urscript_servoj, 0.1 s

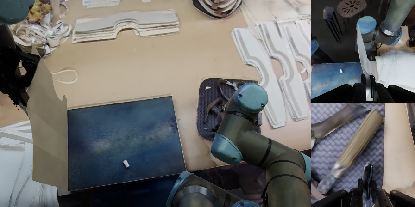R joints 53 -109 149 -132 -90 -111, 289 -289 50, 0 0 -100, -97 25 0, 16. L joints 67 -93 69 -43 -98 -15, 334 203 466, -44 3 -90, 8 100 0, 9. Camera 114 -23 899, 35 -6 -94, -18 -98 0
servoj([0.9271, -1.8970, 2.6090, -2.2969, -1.5724, -1.9441]) # right
rq_move(208) # right
servoj([1.1741, -1.6164, 1.2127, -0.7430, -1.7181, -0.2686]) # left
rq_move(229) # left

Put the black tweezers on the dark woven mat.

servoj([0.9257, -1.8806, 2.6169, -2.3205, -1.5724, -1.9455]) # right
rq_move(255) # right
rq_move(255) # left
